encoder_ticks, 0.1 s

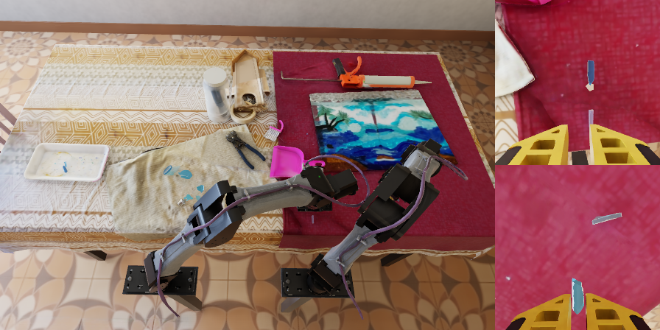R joints -43 108 77 -54 0 7, 269 -479 67, 7 -7 -100, -77 -64 -1, 6. L joints -68 130 115 -61 -16 -65, 223 -214 98, 33 -11 -94, -4 -99 10, 11. Camera -148 -16 955, 50 0 -87, 1 -100 1
1562,3281,2929,1438,2045,2130,6,1272,3525,3352,1348,1868,1304,11

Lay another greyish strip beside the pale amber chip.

1629,3133,2834,1435,2034,1852,0,1387,3396,3268,1392,1892,1406,16
